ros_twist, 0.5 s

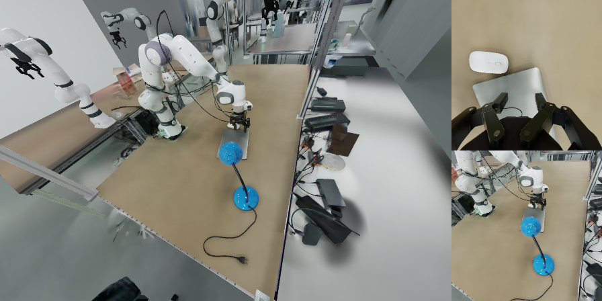R 574 143 53, 1 1 -100, 100 -2 1, 63. Camera 881 -598 745, -36 56 -75, 90 41 -12

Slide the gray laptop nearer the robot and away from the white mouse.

twist: {linear: {x: 0.108, y: -0.079, z: -0.003}, angular: {x: 0.00, y: 0.00, z: -1.36}}
gripper: {position: 0.063}
